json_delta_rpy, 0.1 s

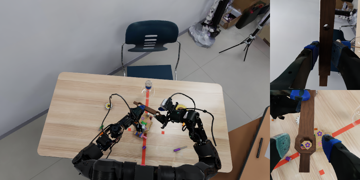R 322 -45 283, 29 73 -62, 88 -46 -14, 42. L 352 27 259, 74 -67 -7, -17 -8 -98, 15. Camera -28 50 1249, 44 3 -90, 9 -100 1

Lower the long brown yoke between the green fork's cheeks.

{"right": {"position": {"x": 1.1, "y": 2.7, "z": -2.3}, "grip": 0.44}, "left": {"grip": 0.00}}
